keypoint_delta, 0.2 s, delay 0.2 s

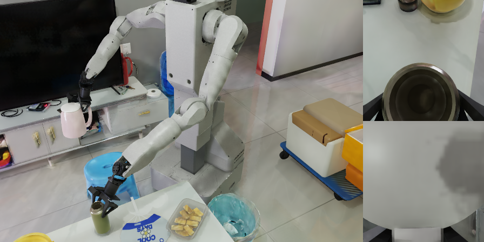R -613 1061 1684, -26 96 -11, -42 -1 91, 32. L -367 1129 945, -49 72 -49, -70 1 71, 71. Base. Camera 1270, 0 56 83, 100 0 0

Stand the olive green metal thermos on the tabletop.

R500501500486500530512500471 L499498500528500471470501529 B500500500
